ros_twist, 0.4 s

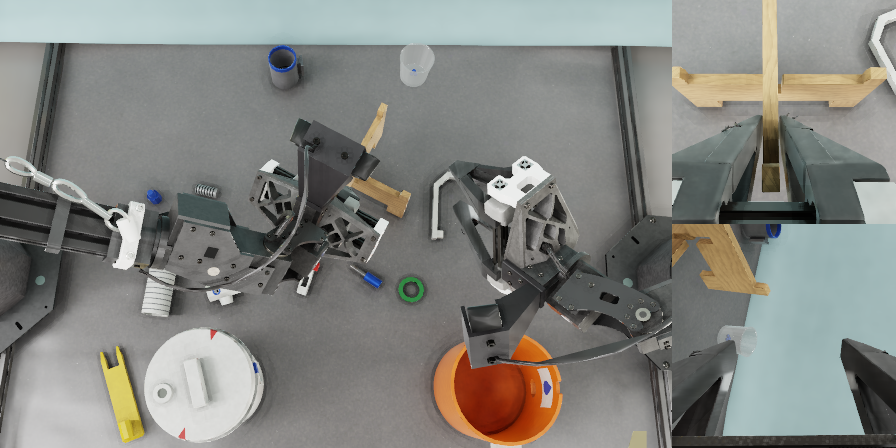R 56 -131 243, 67 61 -43, 38 22 90, 55. L 101 -10 120, 63 -32 -71, -47 -88 -1, 7. Camera -145 -12 810, 28 1 -96, 2 -100 0

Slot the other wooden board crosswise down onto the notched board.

right_twist: {linear: {x: 0.000, y: 0.000, z: 0.000}, angular: {x: 0.00, y: 0.00, z: 0.00}}
right_gripper: {position: 0.054}
left_twist: {linear: {x: -0.002, y: -0.002, z: 0.001}, angular: {x: 0.00, y: 0.00, z: 0.00}}
left_gripper: {position: 0.000}
